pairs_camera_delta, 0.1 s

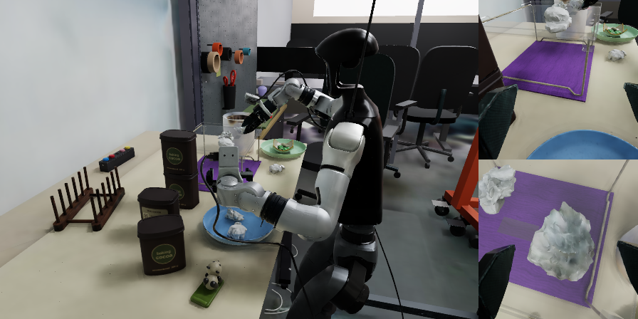R 20 -114 1204, -74 63 22, -3 -36 93, 85. L -26 32 885, 1 -22 97, 100 0 -1, 85. Camera 506, 0 -92 -38

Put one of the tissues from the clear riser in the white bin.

R: position x=-7 y=+4 z=+2 rotation rx=+0.3 ry=-0.2 rz=+0.1 grip=+1 | L: position x=+0 y=+0 z=+0
